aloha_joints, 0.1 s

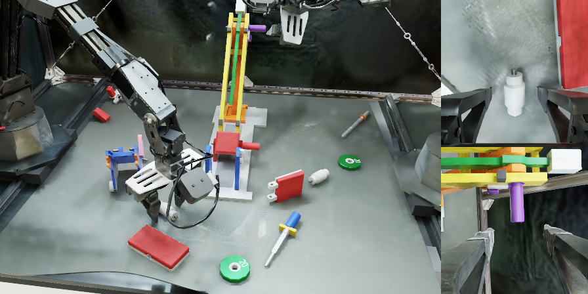R joints -15 -11 25 -58 38 5, 230 -79 277, 68 52 -52, 62 -1 79, 41. L joints -21 24 16 2 51 14, -138 98 12, 0 1 -100, -79 62 0, 53. Camera -745 -87 587, 82 11 -56, 13 -99 0
[-0.368, 0.413, 0.283, 0.036, 0.892, 0.252, 0.80, -0.265, -0.194, 0.443, -1.015, 0.671, 0.095, 0.62]

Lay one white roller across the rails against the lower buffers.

[-0.368, 0.409, 0.289, 0.035, 0.878, 0.254, 0.17, -0.265, -0.194, 0.443, -1.015, 0.671, 0.095, 0.62]
